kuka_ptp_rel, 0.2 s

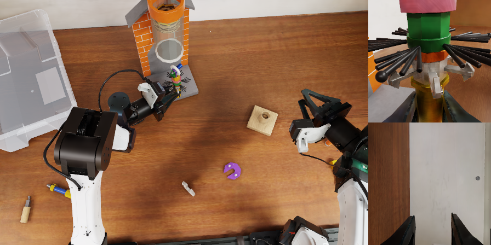R joints -33 58 34 -1 -54 -105, 318 -284 241, 88 41 -24, 26 2 97, 31. L joints -13 133 54 76 50 5, 448 21 76, 47 -88 -4, -88 -47 -2, 21. Camera 23 29 893, 37 -3 -93, -8 -100 0

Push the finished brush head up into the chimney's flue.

R: GRIP(31.4)
L: PTP_REL {A1 0.79, A2 0.77, A3 3.11, A4 -2.49, A5 0.57, A6 0.13}
L: GRIP(9.6)
